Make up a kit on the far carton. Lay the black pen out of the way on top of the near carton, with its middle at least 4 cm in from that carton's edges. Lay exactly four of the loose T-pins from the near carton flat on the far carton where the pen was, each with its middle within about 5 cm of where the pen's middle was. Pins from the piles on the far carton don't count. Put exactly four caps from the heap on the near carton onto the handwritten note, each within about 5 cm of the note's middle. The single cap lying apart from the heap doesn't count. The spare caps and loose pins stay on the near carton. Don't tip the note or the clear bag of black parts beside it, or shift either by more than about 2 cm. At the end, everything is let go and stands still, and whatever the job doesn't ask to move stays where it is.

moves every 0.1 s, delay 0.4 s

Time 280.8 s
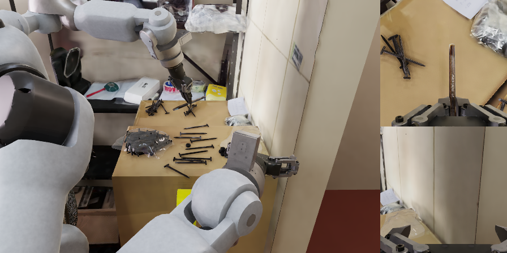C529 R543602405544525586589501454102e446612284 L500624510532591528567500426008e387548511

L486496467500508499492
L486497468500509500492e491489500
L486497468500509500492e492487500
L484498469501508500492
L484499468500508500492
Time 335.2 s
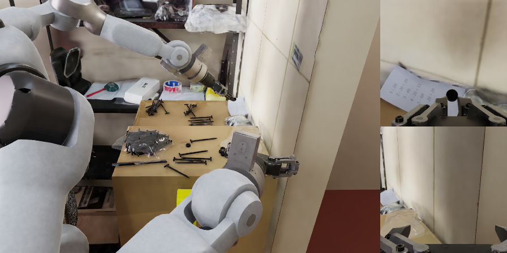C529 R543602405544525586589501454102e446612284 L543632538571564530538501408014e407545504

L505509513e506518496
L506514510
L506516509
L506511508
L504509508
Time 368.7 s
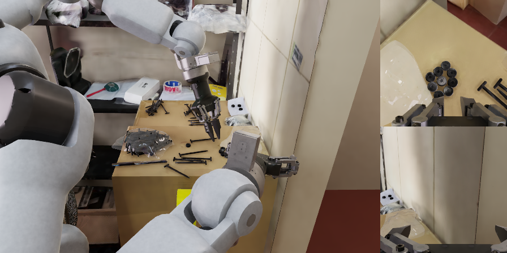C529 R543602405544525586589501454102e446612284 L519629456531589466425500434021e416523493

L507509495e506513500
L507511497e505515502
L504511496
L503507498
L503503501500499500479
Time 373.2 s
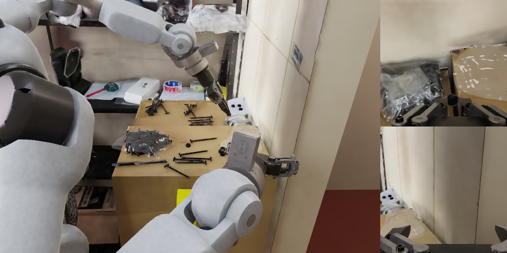C529 R543602405544525586589501454102e446612284 L535630503557582498492503400014e408533501

L505504537499484497490
L504501525500490498490
L505501524500490498490e508501496
L507502530500486497490e511505495
L504502531501488498490
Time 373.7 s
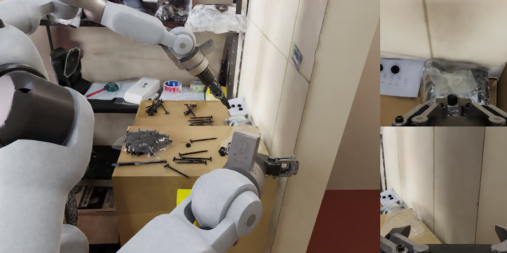C529 R543602405544525586589501454102e446612284 L537631524559579515523502403014e409535501

L505508529500491498490
L509513530500491498490
L508514530500491499490
L508515523500494499490
L508515516
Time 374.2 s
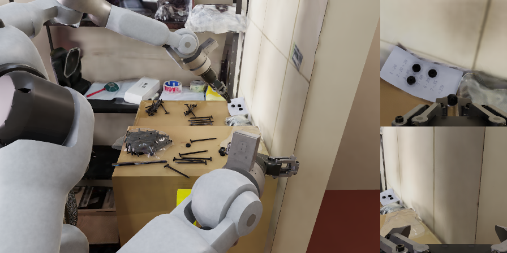C529 R543602405544525586589501454102e446612284 L539632535558577525539500408014e412539500

L506516510
L505512509
L504510508
L503509506
L502508505
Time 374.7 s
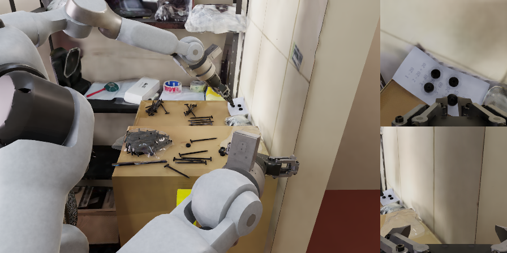C529 R543602405544525586589501454102e446612284 L543640545557576530548499412014e419548497

L502507505
L502506504
L502506503
L502506502
L501505501501500500514
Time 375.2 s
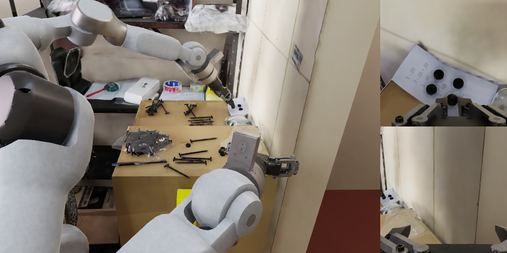C529 R543602405544525586589501454102e446612284 L545645548557576530548499412014e423553494

L500503501501500500508
L500501500501500500506
hold
hold
hold
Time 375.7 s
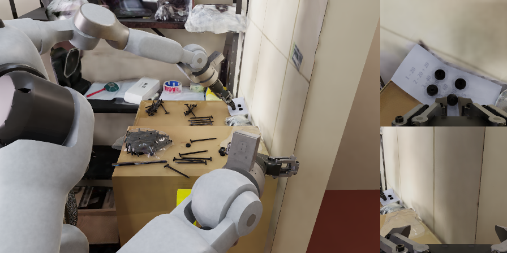C529 R543602405544525586589501454102e446612284 L546646549557576531548499412018e424555493

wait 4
L497494499
L495488498
L494479496
L493475492
L489473488499501500540
L486472485499501500540
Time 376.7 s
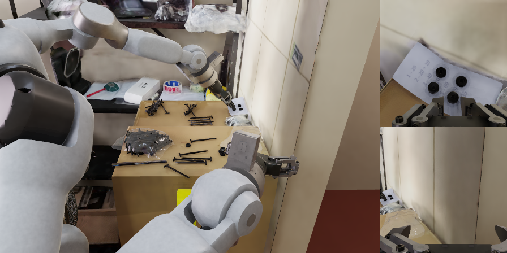C529 R543602405544525586589501454102e446612284 L545646549557576531548500412021e423553494

L480470482499501500540
L476470479499501500540
L475469478499501500540
L475470476499502500528
L487482483499502500513
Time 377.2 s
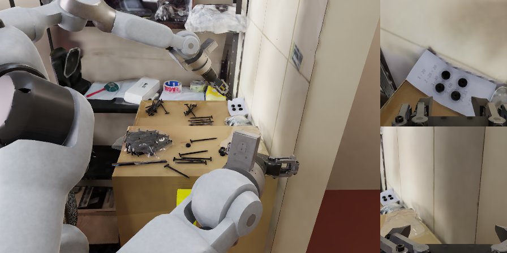C529 R543602405544525586589501454102e446612284 L538633546557576532549500413056e413542500

L497495491
L501502495
L501500497
L501500498
L501500498
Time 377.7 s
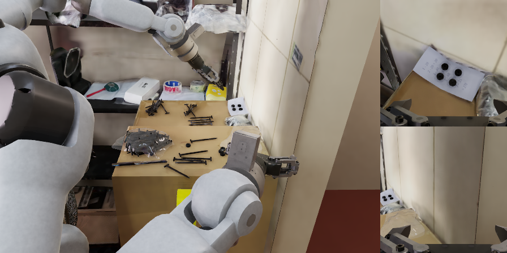C529 R543602405544525586589501454102e446612284 L527620539557576531548500412102e399530505

L501500498
hold
hold
hold
hold
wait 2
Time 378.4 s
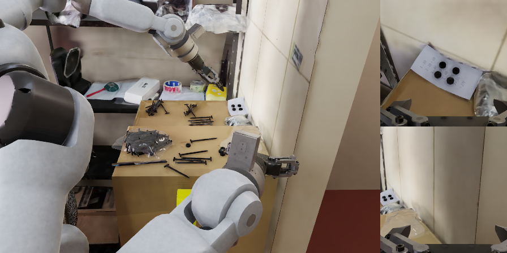C529 R543602405544525586589501454102e446612284 L527620539557576531548499412102e399530505

hold
hold
hold
hold
hold
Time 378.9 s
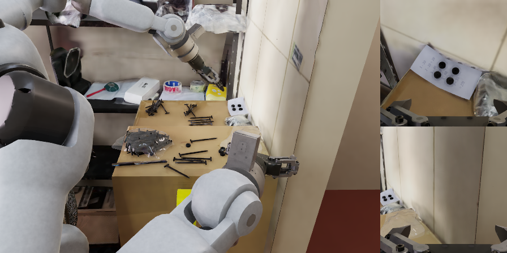C529 R543602405544525586589501454102e446612284 L527620539557576530548499412102e399530505

hold
hold
hold
hold
hold
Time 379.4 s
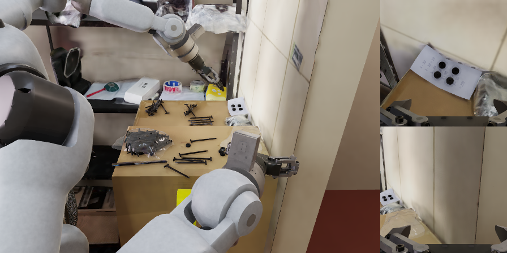C529 R543602405544525586589501454102e446612284 L527620539557576530548499412102e399530505

done
